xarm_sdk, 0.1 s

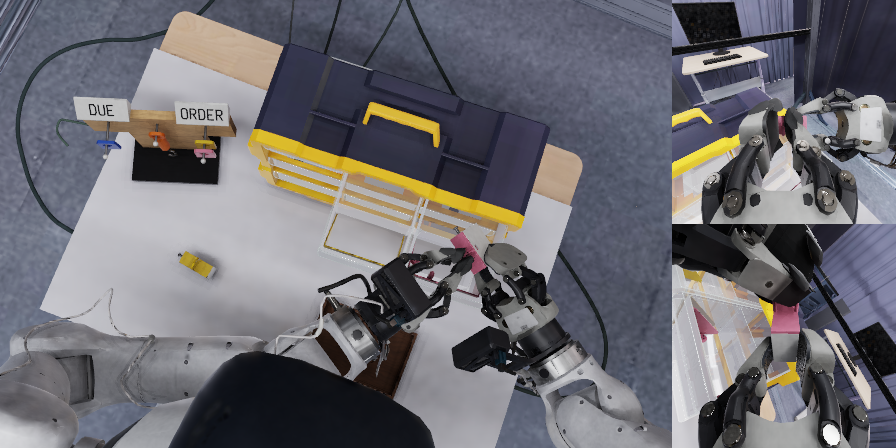R 384 -147 343, 59 81 -1, 56 -39 73, 25. L 364 -115 384, 83 -55 6, -55 -84 -4, 3. Camera 204 -8 1376, 14 5 -99, 36 -93 0
right.set_servo_cartesian([384.0, -147.4, 342.7, 91.2, -43.2, 143.1])
right.set_gripper_position(176)
left.set_servo_cartesian([363.8, -115.1, 384.2, -31.8, -86.2, 178.4])
left.set_gripper_position(20)

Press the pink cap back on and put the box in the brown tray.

right.set_servo_cartesian([382.8, -145.9, 343.9, 91.1, -43.2, 143.6])
right.set_gripper_position(278)
left.set_servo_cartesian([363.7, -115.8, 382.8, -34.0, -86.4, 180.5])
left.set_gripper_position(0)
